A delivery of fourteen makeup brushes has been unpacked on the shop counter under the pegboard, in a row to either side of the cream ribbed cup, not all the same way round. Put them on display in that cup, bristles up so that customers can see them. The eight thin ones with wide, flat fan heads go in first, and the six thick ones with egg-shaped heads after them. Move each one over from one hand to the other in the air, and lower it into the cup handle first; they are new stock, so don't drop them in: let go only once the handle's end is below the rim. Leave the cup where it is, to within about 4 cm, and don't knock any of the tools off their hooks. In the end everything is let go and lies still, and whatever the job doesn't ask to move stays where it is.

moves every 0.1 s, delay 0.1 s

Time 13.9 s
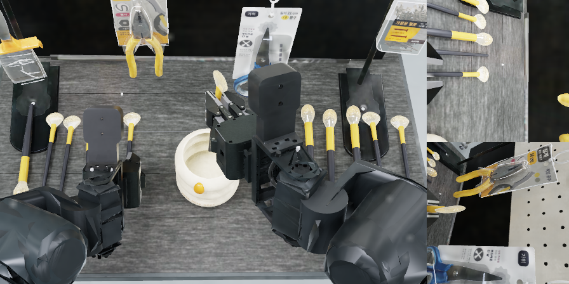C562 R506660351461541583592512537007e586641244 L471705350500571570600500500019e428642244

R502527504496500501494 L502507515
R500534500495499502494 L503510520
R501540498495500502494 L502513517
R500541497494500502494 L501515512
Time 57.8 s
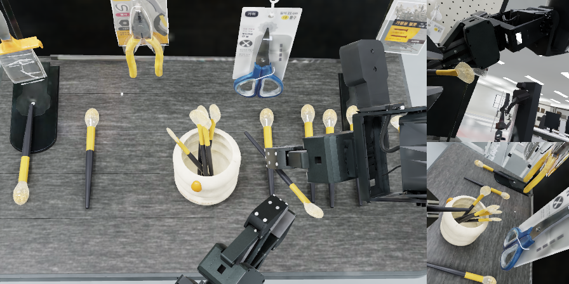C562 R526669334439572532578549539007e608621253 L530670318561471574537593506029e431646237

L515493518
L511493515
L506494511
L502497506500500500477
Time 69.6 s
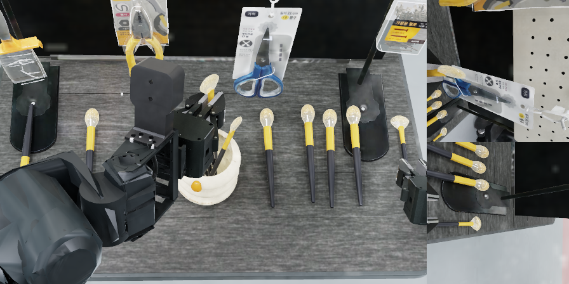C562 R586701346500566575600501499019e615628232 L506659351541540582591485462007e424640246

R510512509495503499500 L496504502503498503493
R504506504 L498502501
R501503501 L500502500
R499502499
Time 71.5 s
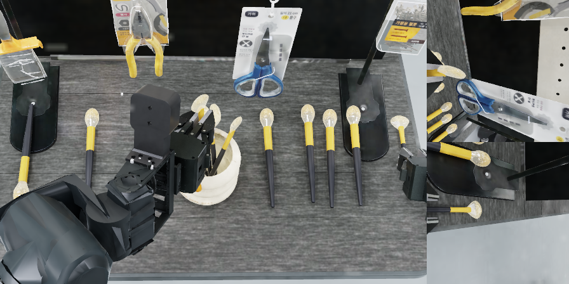C562 R590711356504571570600500495019e605631244 L503674351538542582592486464007e426642243

R500511504 L499526496496501499493
R500506502 L499517498
R499504502 L500512497
R500501502501499501480 L501506498499500500530
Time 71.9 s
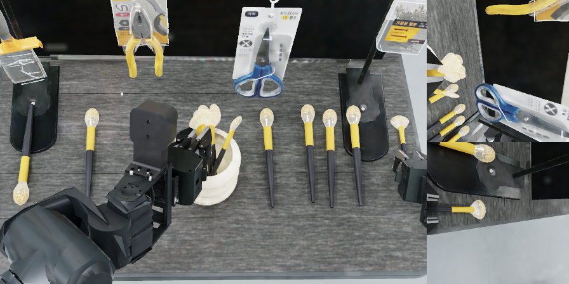C562 R590716357504571570600500494019e601632246 L503683350539545580592484464007e427643242

R500501500500499500480 L501503498499500500530
R500501499499500500489 L501501499499500500524
R501501499499500500494 L500501499499500500507
R501501499500500500494
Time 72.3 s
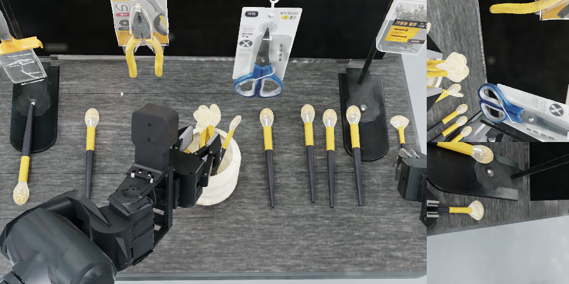C562 R590715358503571571600500495007e601632246 L503684350539546580592484465035e427643242

R500501499500500500494
hold
hold
R501492496 L497498495
R501483493 L494496490
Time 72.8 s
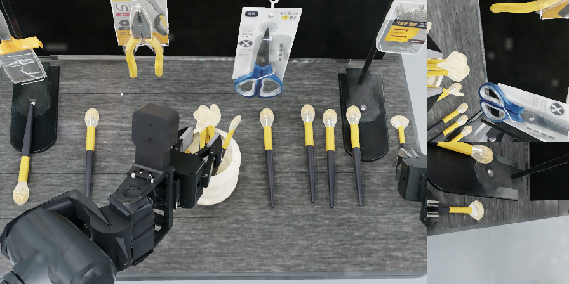C562 R590715357503571570600500495007e602632245 L503683349539546580592484465035e427643241

R490470488505498501494 L492494482
R478463484509495502494 L490492477499501499500
R462465475513492504494 L498484477495504495500
R453464472516490505494 L505478481492506492500
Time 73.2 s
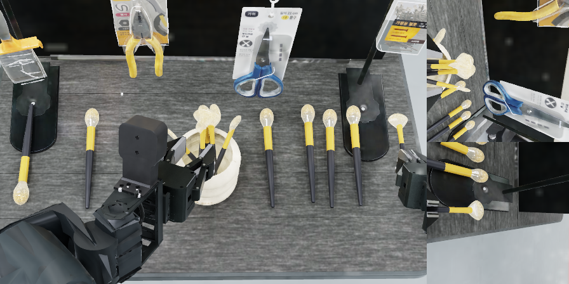C562 R586706353500567574600501498007e609631239 L501681343540546579592483464035e422643237

R446466471517488505494 L515466488489508488500e497497505
R446466474518488505494 L522462491486510485500e504497514
R444465478519488506494 L525458498487510484500
R443465480519488506494 L524462501487510485500
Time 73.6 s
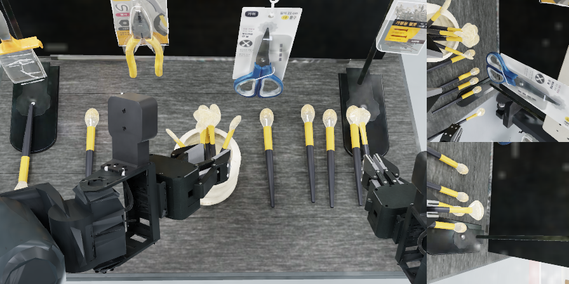C562 R563689342482543589598506517007e614632226 L508668335559552562580457458035e420641240

R443465483518488506494 L522473503488508487500
R443465484518488506494e484516491 L520480506490506489500
R453468488515490506494e483515493 L519494507493505492500
R462474490512493505494 L518502510495504494500
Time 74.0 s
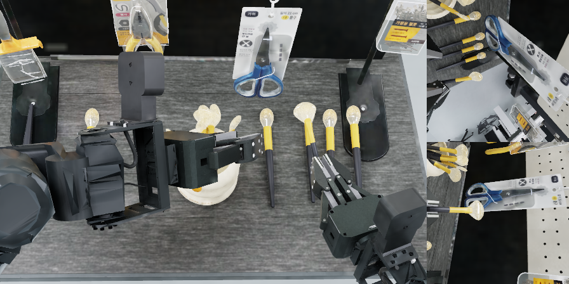C562 R541676335464517592593506536007e610636222 L518659335575548545566437459035e425639249

R476480495509496503494 L514507506496503497500
R484488496506497502494 L510505504497502498500
R493493499503498501494 L505503502
R497496501 L502501500
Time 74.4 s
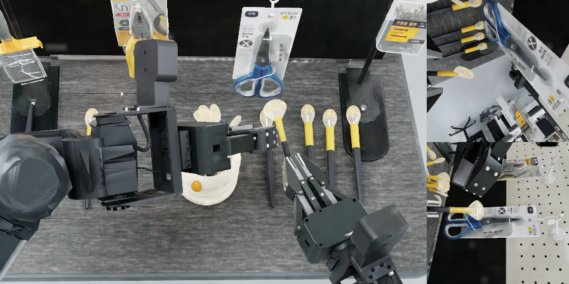C562 R532669333458506590591505542007e606639221 L522660338579547541561432460035e429638253

R500497502
R500497502
R500496502
R500496502
R499496501
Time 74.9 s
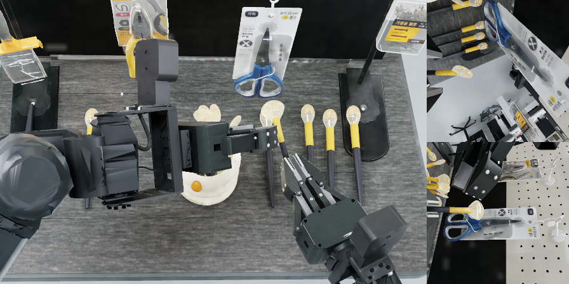C562 R532670333457506590590505542007e606639221 L522660338579547540561432460035e429638253

R499497501
R500498501
hold
hold
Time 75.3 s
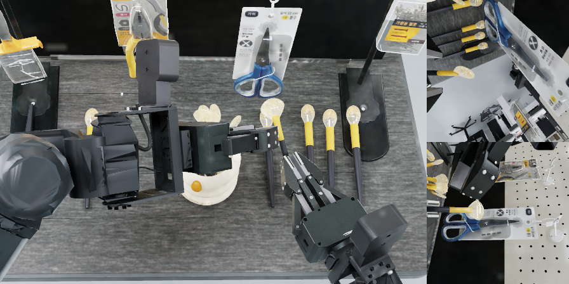C562 R531669333457506590590505543007e606639221 L523660338579547540561432460035e429638253

hold
hold
L505503503500500500487
L511506506500500500487
L516509508500500500490
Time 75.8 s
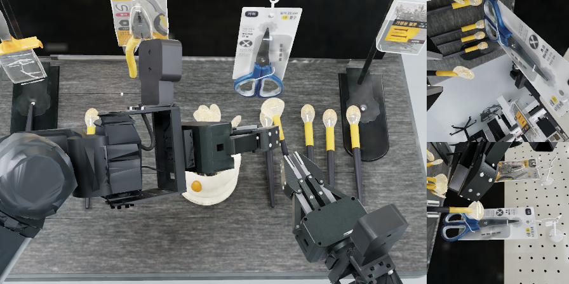C562 R531669333457505590590505543007e606639221 L524661338579547540561432460029e431638254

L519510509
L515508507
L509505505
L503503504501499500477
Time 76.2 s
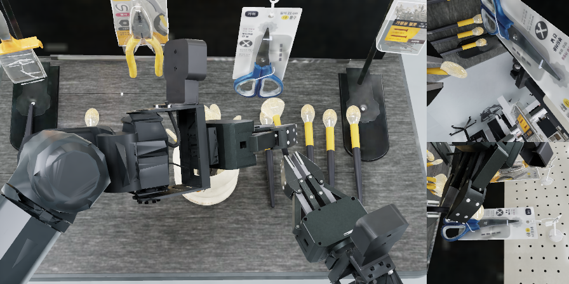C562 R531669333457505590590505542007e606639221 L530664341579547540561432460023e436637256

L500501502500499500477e496497502
L499501500500500500487e495497502
L500502499500501500493
L500502499500500500493
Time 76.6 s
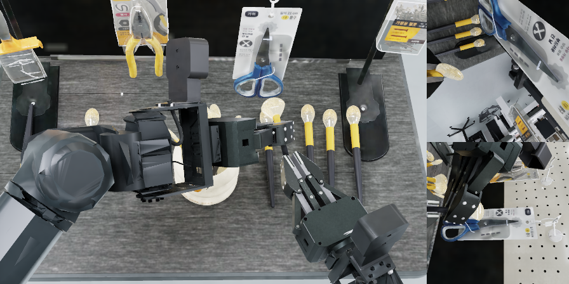C562 R531669333457505590590505543007e606639221 L531664342579547541561432460007e435637257

L500502499500500500493
R500500500500500500514
R500500500500500500514
R500500500500500500512
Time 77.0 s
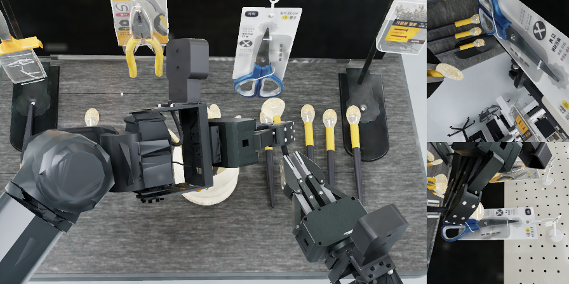C562 R531669333457505590590505543012e606639221 L531665342579546541561432459007e435637257

hold
hold
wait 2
R503496494500500500506
R506492488500500500506
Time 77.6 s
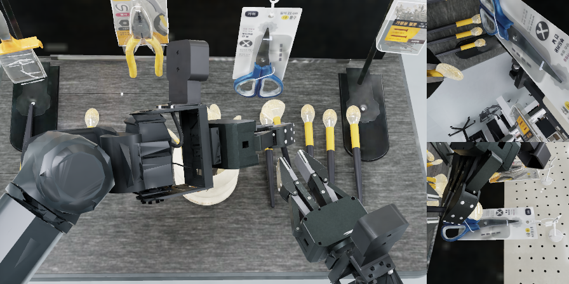C562 R531668333457505590590505543020e606639221 L531665342579546540561432459007e435637257

R509499488496502499505 L496498501502499502493
R510507492492504498500 L493496501504497504493
R510520502484508495500 L484491501510494509493
R510531511478511493500 L477488501515492513493e479502488
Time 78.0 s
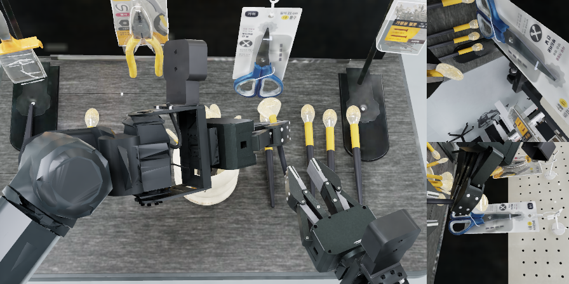C562 R535670330462515591593507537025e610637220 L528664342575548546566437458007e433637256

R505535520476513492500 L473487504518490515493e478501487
R501539525475514492500 L472490505520490517493
R492540529478512494500 L472495508519490517493
R487541532481511494500 L473499511518490516493
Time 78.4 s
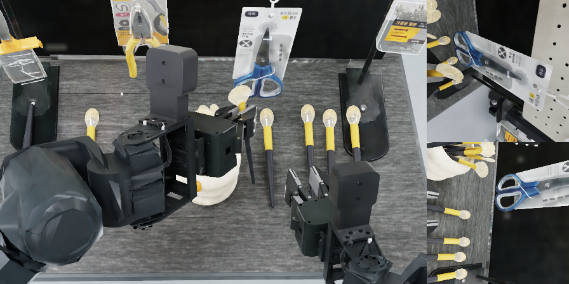C562 R538686335481548586598506518025e605638226 L518660345557548566582462456007e426638251

R484536527485509495500 L478501511514492513493
R483528523488507497500 L483502509511494510493
R489520515492504498500 L489501507508496507493
R492512510495502499500 L493503503504498505493
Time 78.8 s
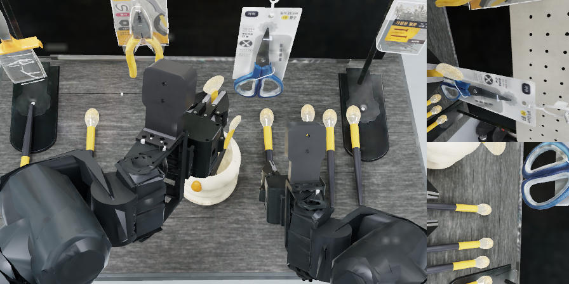C562 R533703346497569573600501503025e587642241 L507659351538540583592490462007e423638249

R497506504 L496502502502499502493
R498502501 L498500501
hold
hold
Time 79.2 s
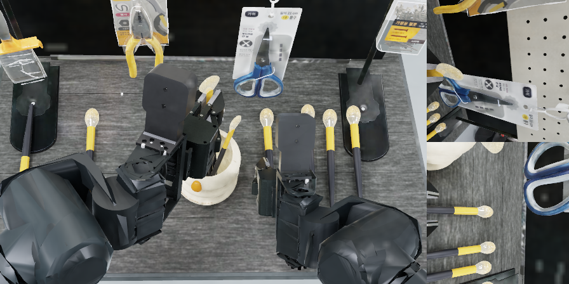C562 R532705348498571571600501502025e583641244 L506660352536539585593494463007e423638249

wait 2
R500503504 L501508499499500500493
R500505508 L500516499498500500493
R499507517501501500500 L501528497496500500493
R498510522 L501534496495499500493
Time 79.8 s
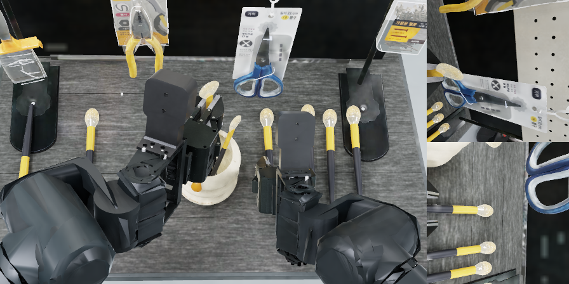C562 R532707350498571570600500502025e581641246 L506664352536540584593493464007e424639248

R498513518 L501536495495500500493
R499515513 L501535495496500500493
R499515506 L500530497496500500493
R499513501 L501525496496500500493
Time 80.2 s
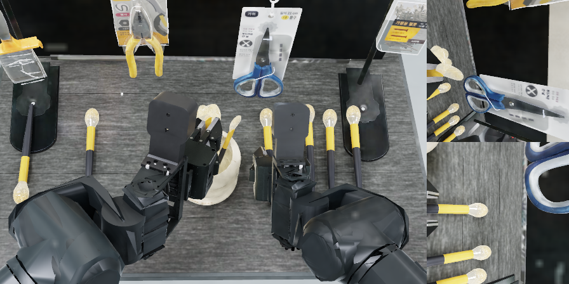C562 R532711356499571571600501501025e575640250 L506675350536545582593492464007e426640246

R499509500e498496506 L500515499
R499506500e500496506 L501510498
R502501502500500498474 L501505499499500500530
R502500501500500499474 L501502499499500500530
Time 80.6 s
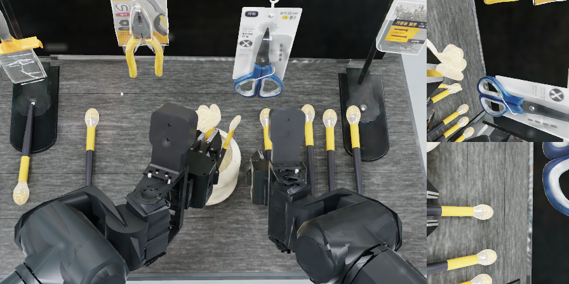C562 R531715356499571571600501501020e573639252 L506683349535547581593491465010e427641245

R500500500500500500485 L500500500500500500524
R499500499500500500489 L500500501500500500507
R500500499500500500488
R500500500500500500488
